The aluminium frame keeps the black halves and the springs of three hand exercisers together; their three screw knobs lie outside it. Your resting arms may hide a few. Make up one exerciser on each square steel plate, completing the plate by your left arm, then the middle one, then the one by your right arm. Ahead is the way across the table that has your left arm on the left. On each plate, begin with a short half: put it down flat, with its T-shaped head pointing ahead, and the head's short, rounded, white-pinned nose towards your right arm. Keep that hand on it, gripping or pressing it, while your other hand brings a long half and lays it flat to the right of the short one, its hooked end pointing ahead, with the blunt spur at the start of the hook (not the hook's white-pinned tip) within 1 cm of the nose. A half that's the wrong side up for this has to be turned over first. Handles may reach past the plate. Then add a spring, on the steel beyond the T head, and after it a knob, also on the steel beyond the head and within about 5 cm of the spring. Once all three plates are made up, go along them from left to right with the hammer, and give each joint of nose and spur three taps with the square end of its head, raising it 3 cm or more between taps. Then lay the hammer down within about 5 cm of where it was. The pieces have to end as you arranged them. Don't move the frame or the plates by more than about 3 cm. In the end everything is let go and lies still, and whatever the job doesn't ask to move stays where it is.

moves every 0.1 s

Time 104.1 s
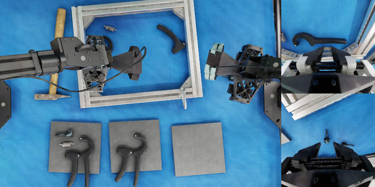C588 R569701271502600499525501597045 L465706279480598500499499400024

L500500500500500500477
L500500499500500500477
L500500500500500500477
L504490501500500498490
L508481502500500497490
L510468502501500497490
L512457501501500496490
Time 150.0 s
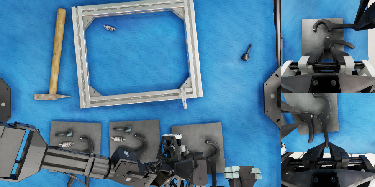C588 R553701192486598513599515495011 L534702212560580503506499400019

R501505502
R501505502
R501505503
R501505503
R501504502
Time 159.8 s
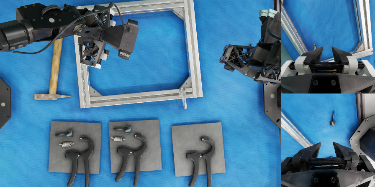C588 R570690278499600500592501462044 L478692294525597493474500403030

R530508523 L495500538500502502500
R528514518498502498500 L495506536500501502500
R523519511498501497500 L497510528
R518520507497501497500 L499510521500500501500
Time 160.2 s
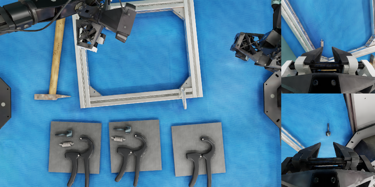C588 R577693284499600499592500461044 L475695303521597492472498404030

R515518504497501497500 L502507516
R511516501 L501507511500500500500
R508514498 L500506508
R506512497 L500504506
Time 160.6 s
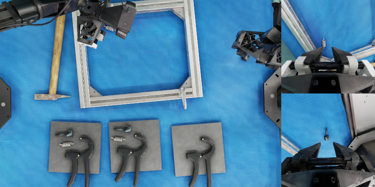C588 R580697286501600498592499461044 L474700306519598491470497405030

R507511497 L501502505501499499500
R505511499499500499500 L503502505
R502511500500500500500 L505502505501499498500
R502512500 L508501505502499497500
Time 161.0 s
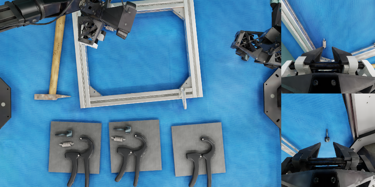C588 R579699287500600499592500461044 L474702307519598491470497405030

R503510499 L508499505502499497500
R504507497 L506497504
R505506496 L505495504
R505505496 L505495504
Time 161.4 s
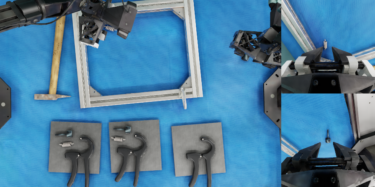C588 R579700288499600499592500461044 L475702308519598492471498404030

R505505496 L506494503
R505505496 L504495502
R504504498 L502497501
R503503498 L501498501
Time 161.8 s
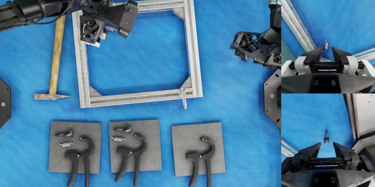C588 R580701287501600498592499461044 L476702308520598492471499404030

L501498500
hold
hold
L501498501
L501498501
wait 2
L501503499
L502505499
L501508499
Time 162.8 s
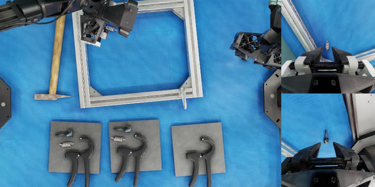C588 R580701287501600498592499461044 L477702309522597493471500404030

L500511497
L499513496
L499516495
L497514495
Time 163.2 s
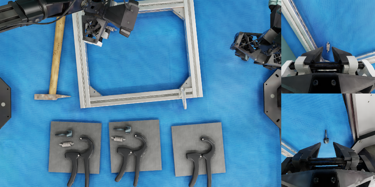C588 R580701287501600498592499461044 L478703309523597494472501404030

L496512494
L496511495
L496511494498501502500
L496510494498501502500
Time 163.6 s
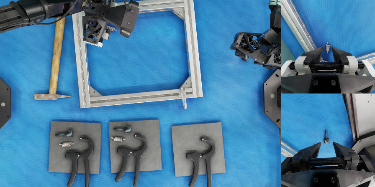C588 R580701287501600498592499461044 L477704309523597494472500404030

L496508495
L497505497
L498502499
hold
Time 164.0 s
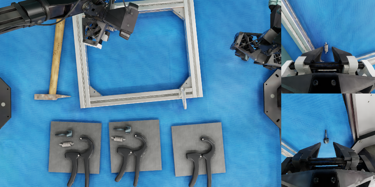C588 R580701287501600498592499461044 L477706308522597493471499404030

hold
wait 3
L500501500500500500470
L500501500500500500470
L500500500500500500485
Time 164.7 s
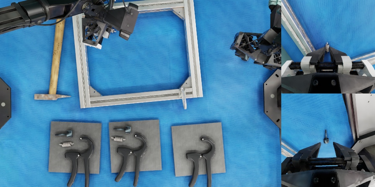C588 R580701287501600498592499461044 L477706308522597493471499404011

L500500500500500500490
L500500500500500500490
L500500500500500500490
L502490502501500499490
L505479504502500497490
L506466504502500497490
L506456504502500497490
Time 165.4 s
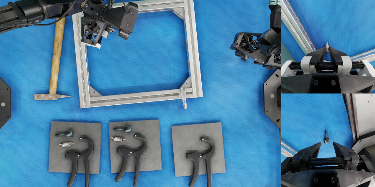C588 R580701287501600498592499461044 L476703307521597492471499404011

L509458499502499497490
L512466493501498497490
L520479481500497498490
L524489472499496498490
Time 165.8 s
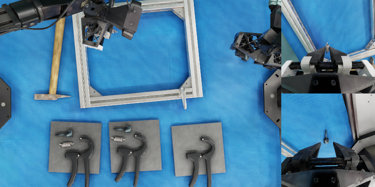C588 R580701287501600498592499461044 L479695303521597491474497403011

L522493475500497498490
L523494474500498498490
L525494473500497498490
L527494470499496498490
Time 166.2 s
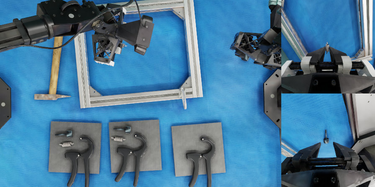C588 R580701287501600498592499461044 L486694292522597491478495402011

L528494467499497498490
L528494467499497498490
L528494468499497498490
L527494467499496499490
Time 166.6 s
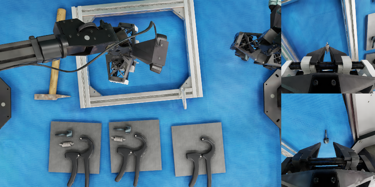C588 R580701287501600498592499461044 L495694280522597489483493402011

L528494466499496499490
L528494467499497498490
L528494467499497498490
L528493467499497498490
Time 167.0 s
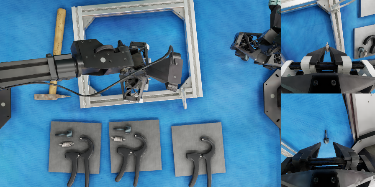C588 R580701287501600498592499461044 L503694268522597488488491401011

L527493466499497498490
L527492465499497498490
L528492466499496498490
L528492466499497498490
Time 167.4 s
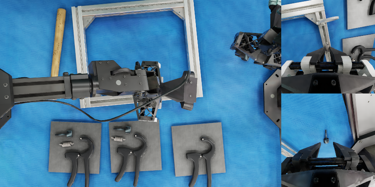C588 R580701287501600498592499461044 L510694257522597487492489401011

L528491465498497497490
L527491465498497497490
L528490465498496497490
L528489465499496498490
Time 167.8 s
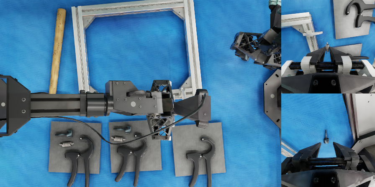C588 R580701287501600498592499461044 L519694243523596486498486401011

L528489465499497498490
L528489465498497498490
L527489465498497497490
L527489465498496497490
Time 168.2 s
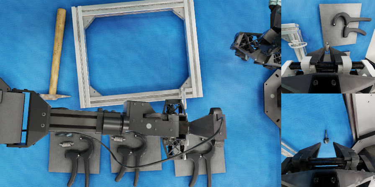C588 R580701287501600498592499461044 L527694231523596484502483401011

L525487468498497497490
L522491471498497497490
L520495476499497497490
L516494484499497497490
